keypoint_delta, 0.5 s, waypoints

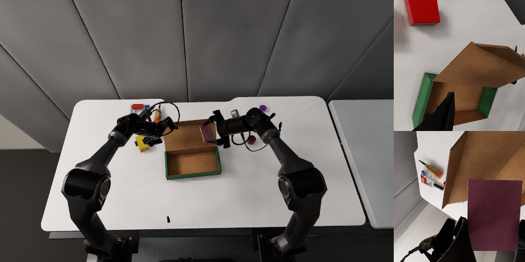R 53 812 445, -65 74 18, 29 46 -84, 63. L -113 851 462, 46 84 29, 73 -55 40, 85. Camera 1025, 1 87 49, 100 -1 0

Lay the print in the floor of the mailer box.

R435494508467450490424418479 L491477499503468530601465436
